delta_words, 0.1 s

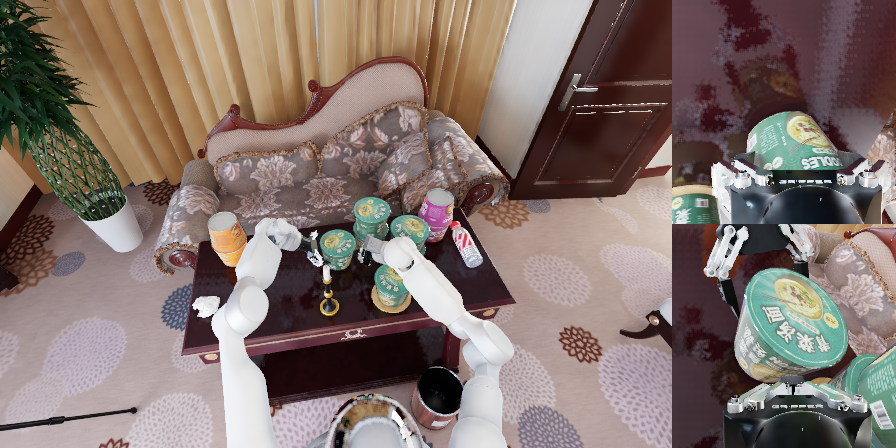R 37 1048 838, -48 69 54, 32 -43 84, 0. L -60 1044 846, 60 73 32, -18 -26 95, 97. Camera 1111, -2 72 69, 100 3 0

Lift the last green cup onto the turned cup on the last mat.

R left 3 up 45 near 27 tipaway 3 ccw 4 tipleft 1 L right 31 up 42 near 23 tipnear 1 cw 3 tipright 1 close 3
